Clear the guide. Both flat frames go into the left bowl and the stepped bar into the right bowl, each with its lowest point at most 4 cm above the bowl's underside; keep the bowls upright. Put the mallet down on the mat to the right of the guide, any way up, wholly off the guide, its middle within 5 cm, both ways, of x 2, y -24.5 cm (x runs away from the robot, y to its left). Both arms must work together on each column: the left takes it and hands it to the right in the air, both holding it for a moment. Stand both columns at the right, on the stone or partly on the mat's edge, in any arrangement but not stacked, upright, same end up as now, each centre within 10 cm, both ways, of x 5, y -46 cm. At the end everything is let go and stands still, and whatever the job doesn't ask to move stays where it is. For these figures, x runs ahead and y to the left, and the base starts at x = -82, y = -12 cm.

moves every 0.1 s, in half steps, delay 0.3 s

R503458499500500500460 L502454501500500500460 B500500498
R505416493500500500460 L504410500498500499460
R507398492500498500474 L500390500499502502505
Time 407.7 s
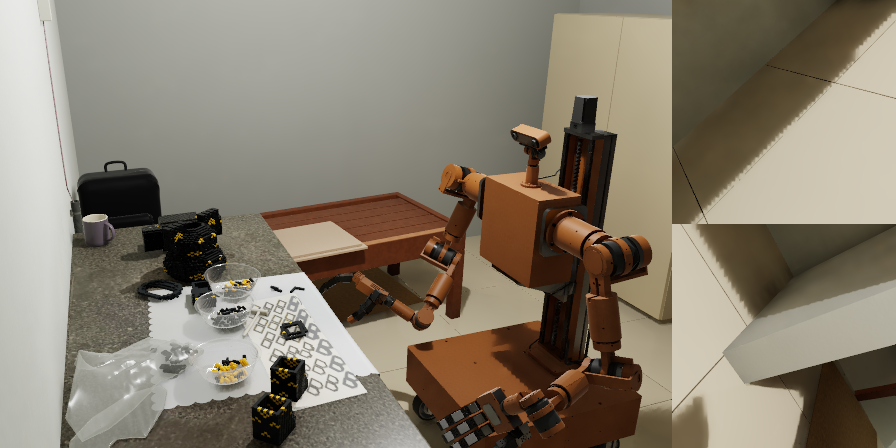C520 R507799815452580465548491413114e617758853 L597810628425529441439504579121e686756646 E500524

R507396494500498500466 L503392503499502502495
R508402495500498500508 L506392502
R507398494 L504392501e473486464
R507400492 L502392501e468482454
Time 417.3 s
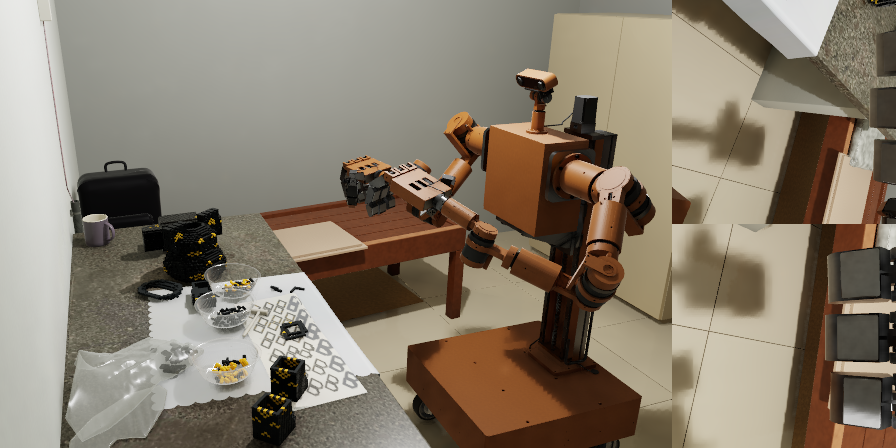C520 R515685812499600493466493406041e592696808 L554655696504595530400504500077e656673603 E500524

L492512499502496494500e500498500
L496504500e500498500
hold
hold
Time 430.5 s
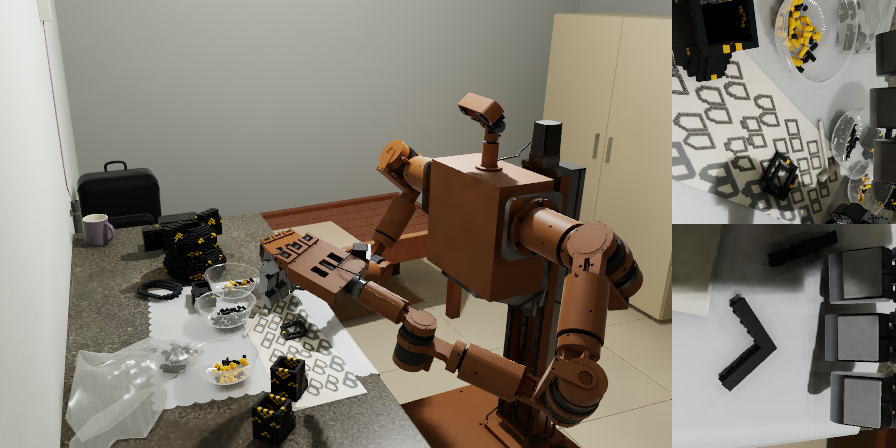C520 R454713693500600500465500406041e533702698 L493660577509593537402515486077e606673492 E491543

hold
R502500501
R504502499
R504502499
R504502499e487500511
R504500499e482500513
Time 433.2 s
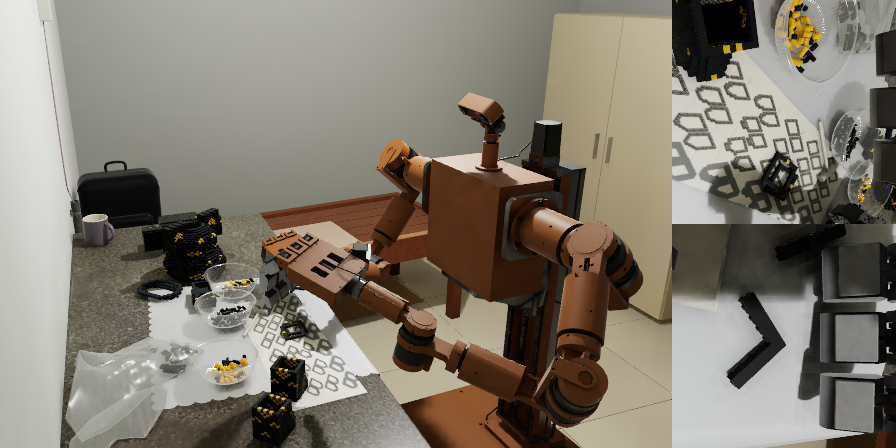C520 R455714693499600499465499406032e531703701 L493660577509593537402515486077e606673492 E491543

R501504498485500502500
R500502500489500501492
R498502499494500500492
Re489498509
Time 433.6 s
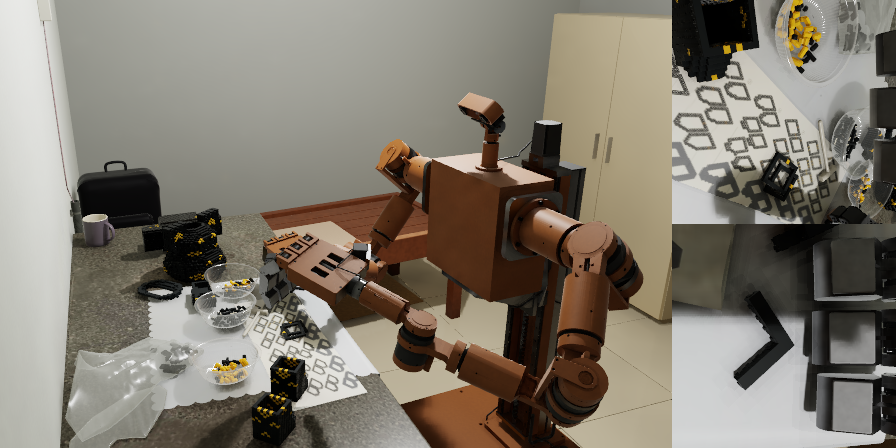C520 R455715693498599488466488407027e530703703 L493660577509593537402515486077e606673492 E491543

Re490498507
hold
hold
hold
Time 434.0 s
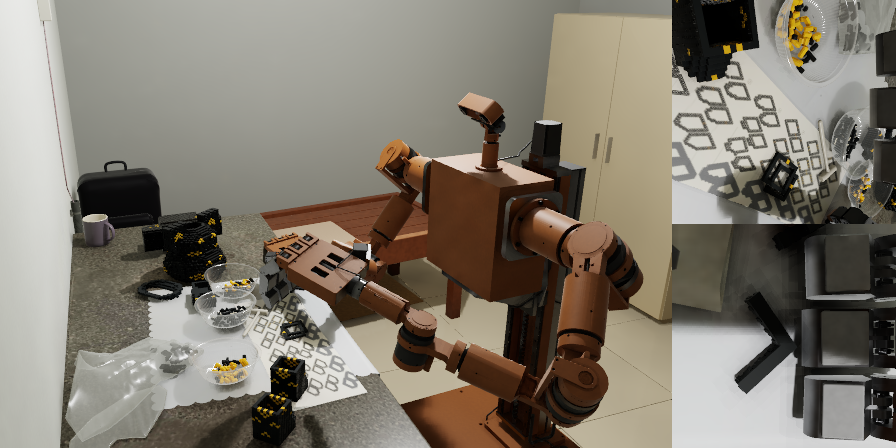C520 R455716693498599485465485407019e529703704 L493660577509593537402515486077e606673492 E491543

R501502498485500502500
R501506498469500506500
R501506498478500504492
R500504500494500500492
hold
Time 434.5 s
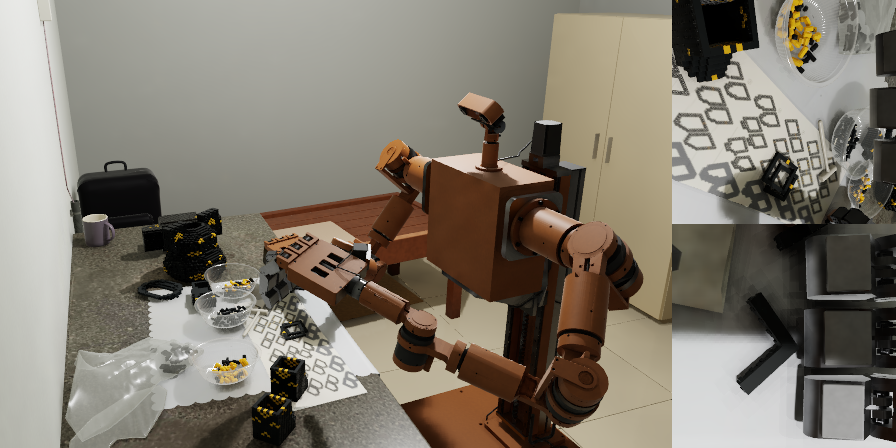C520 R455716693496597475466475409018e529704705 L493660577509593537402515486077e606673492 E491543

hold
hold
hold
R501494498507500498500
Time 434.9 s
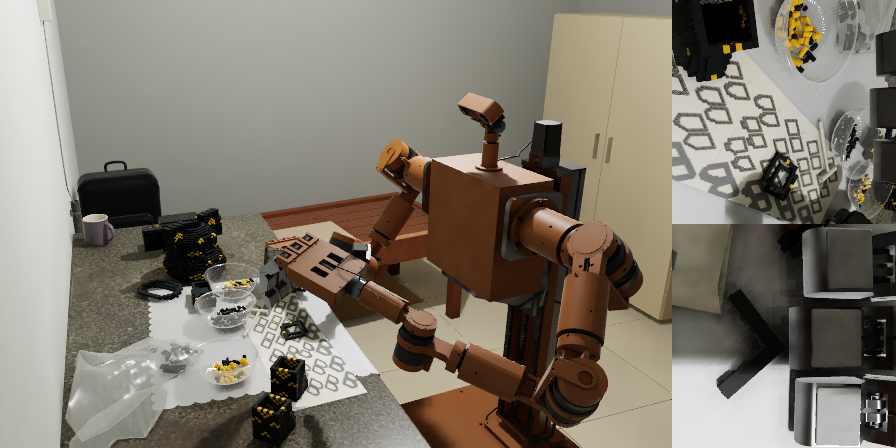C520 R454717693495596472466472410010e530704707 L493660577509593537402515486077e606673492 E491543

R502490501513500498500
R499480502519500499500
R500472500521500498500
R498440499513500499500
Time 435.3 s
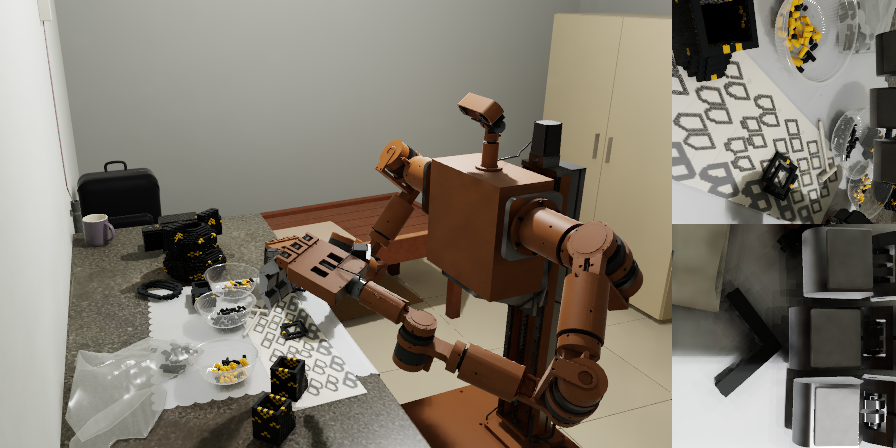C520 R455716693497597475465476410010e529704706 L493660577509593537402515486077e606673492 E491543

R498412499e462478489
R496400499e454472487
R496400499
R498440499
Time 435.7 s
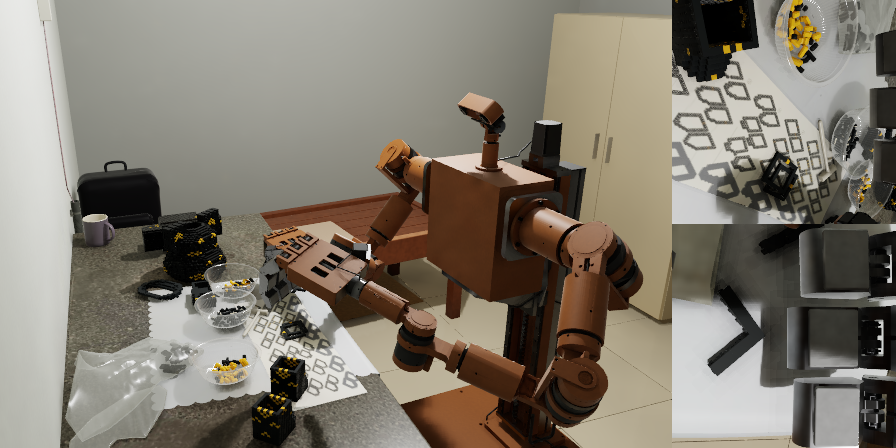C520 R455705693500599486465487407010e525701703 L493660577509593537402515486077e606673492 E491543

R499482498
hold
hold
hold
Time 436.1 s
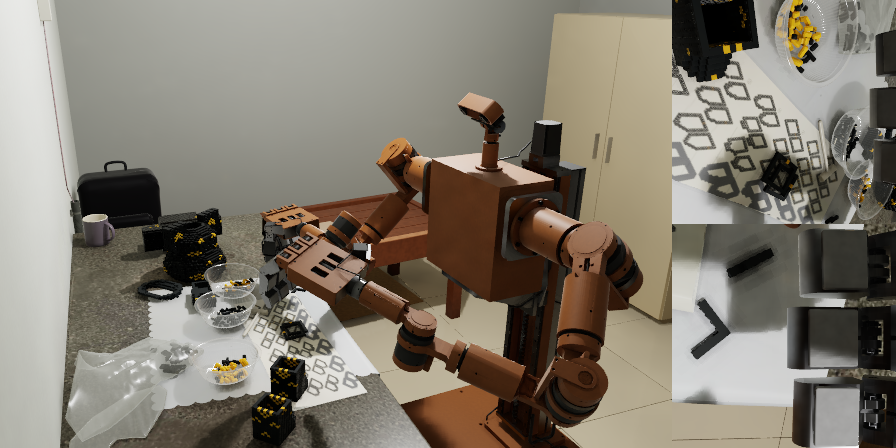C520 R455692693498599486465486407010e520697700 L493660577509593537402515486077e606673492 E491543

hold
R500498500500500500527
R500498500500500500527
R499498502500500500509
hold
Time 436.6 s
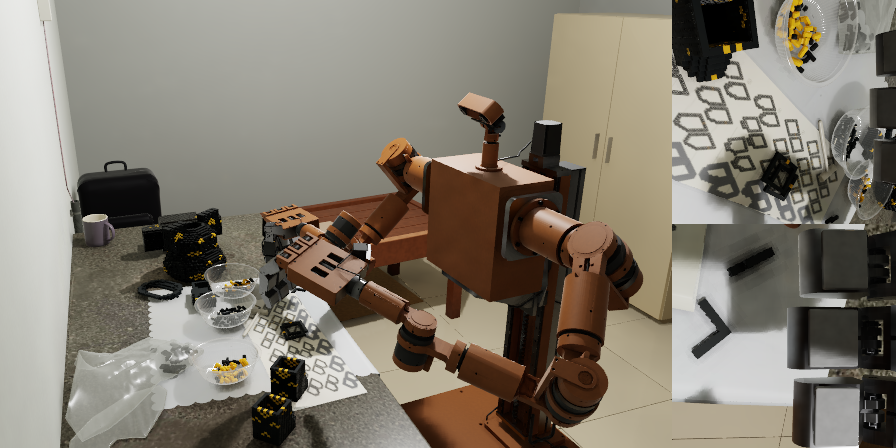C520 R455693693498599486465486407019e520697700 L493660577509593537402515486077e606673492 E491543

hold
hold
hold
hold
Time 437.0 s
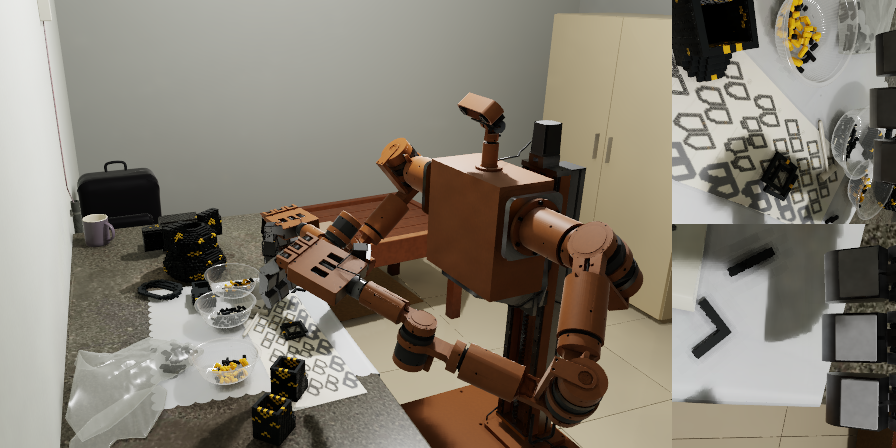C520 R455693693498599486465486407037e520697700 L493660577509593537402515486077e606673492 E491543

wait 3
R499506498e501498498
R497520497503504497500e504498493
R493540496506510493500e506494485
R493554496509514492500e507492481
R496562499512514493500e510492480
R501562502513514491500e512492481
R505558504513512491500e510492480
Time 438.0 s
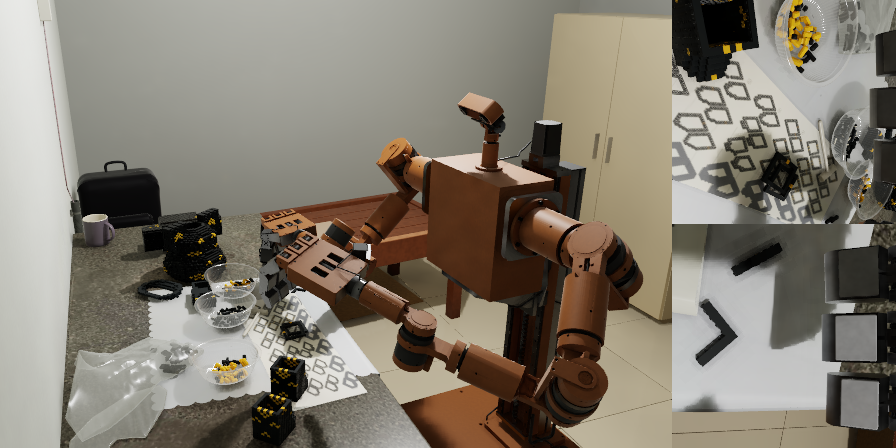C520 R454699693500599489460490409037e521697698 L493660577509593537402515486077e606673492 E491543

R507546504512508495500e508494486
R505528504507506498500e507496491
R503510503e504498495
hold
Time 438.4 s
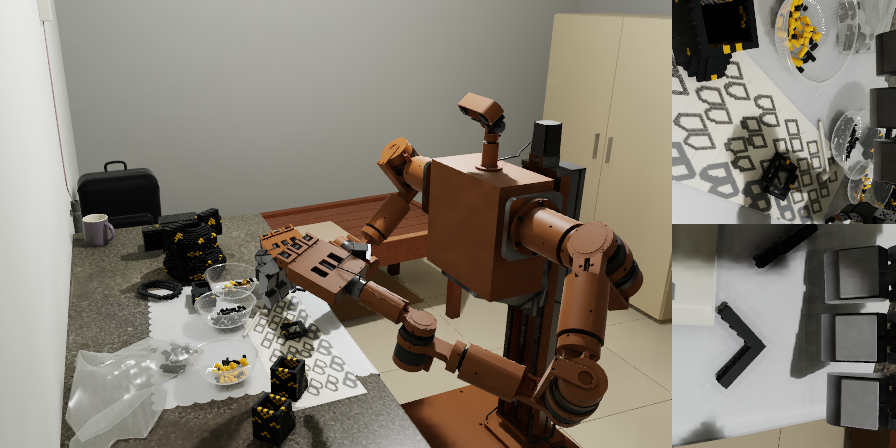C520 R454712693505600499452501413037e522695694 L493660577509593537402515486077e606673492 E491543

hold
hold
hold
R498502501501500498494
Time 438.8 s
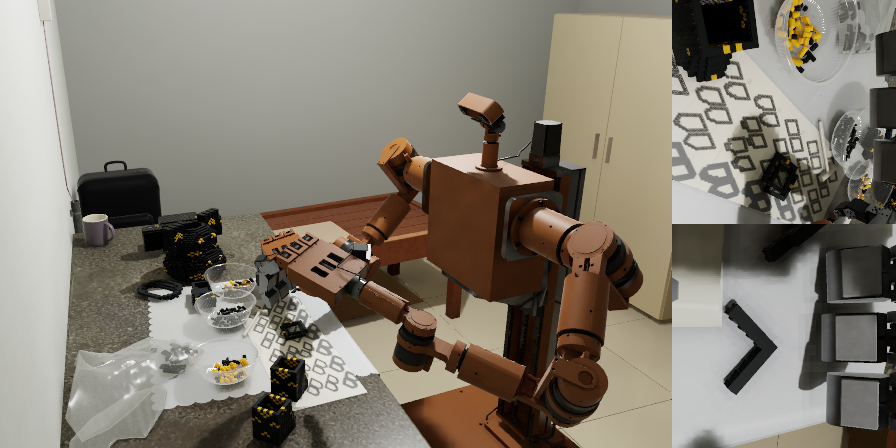C520 R454713694505600500450502413037e523695694 L493660577509593537402515486077e606673492 E491543

R495504505502500499494
R497506503495500503496
R499508502488500505493
R500510500484500504496
R500510500482500505494e494508519
R500506500489500503493e492504514
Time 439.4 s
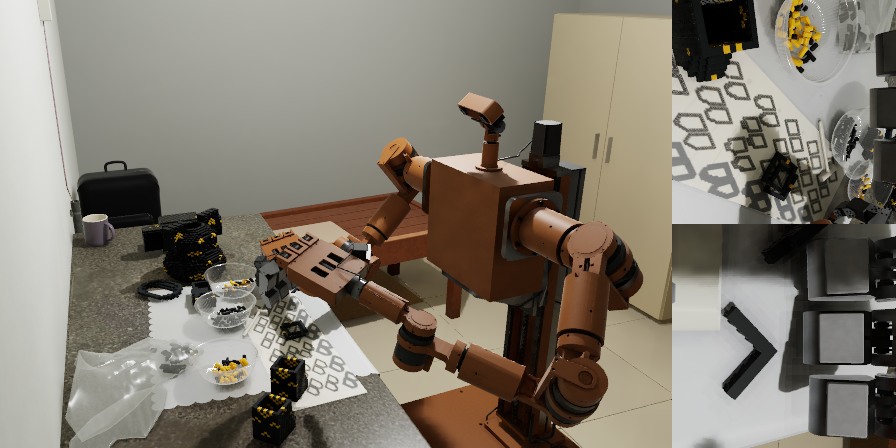C520 R454714694504600498450500413024e523695694 L493660577509593537402515486077e606673492 E491543

R499502502498502501490
hold
hold
hold
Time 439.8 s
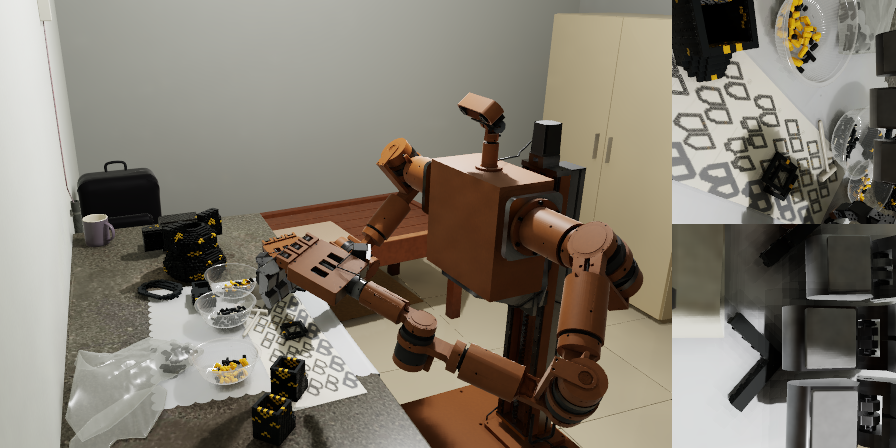C520 R453716694501599488450490414008e523697697 L493660577509593537402515486077e606673492 E491543

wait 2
R502488501
R502480501
R519446493
R537414488
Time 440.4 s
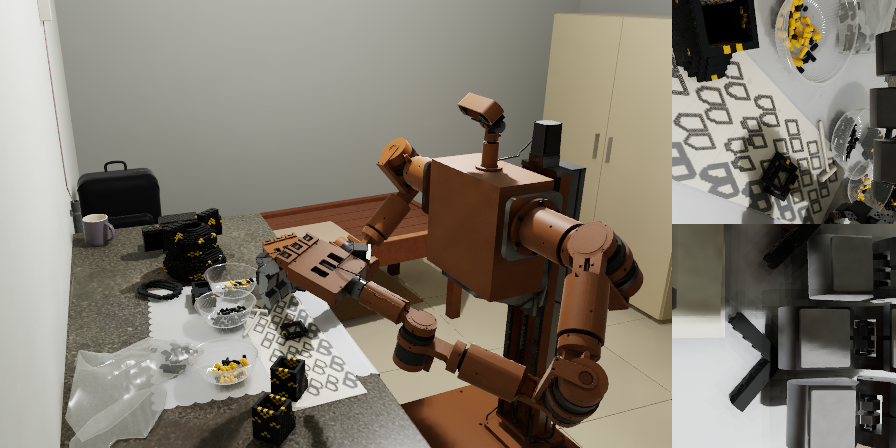C520 R454716694501599488450491414008e522697696 L493660577509593537402515486077e606673492 E491543

R542402485
R542402483
R524442490
R506482495
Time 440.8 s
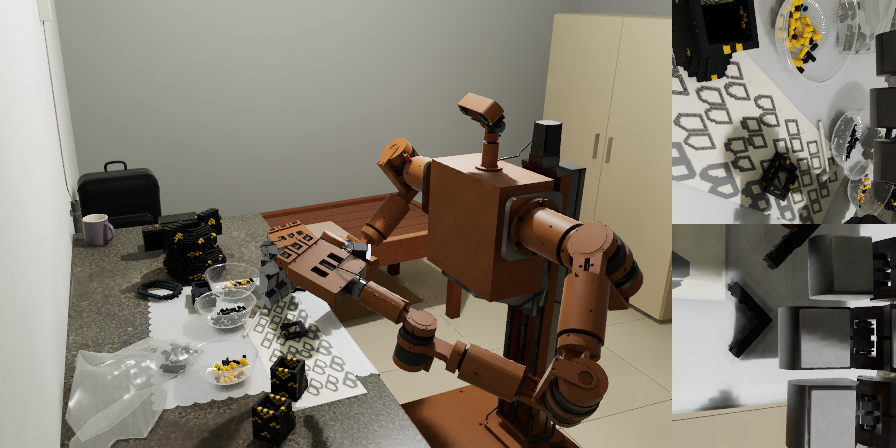C520 R459704693503599489449492414008e522695695 L493660577509593537402515486077e606673492 E491543

hold
hold
hold
R487496501501496496500e496496501
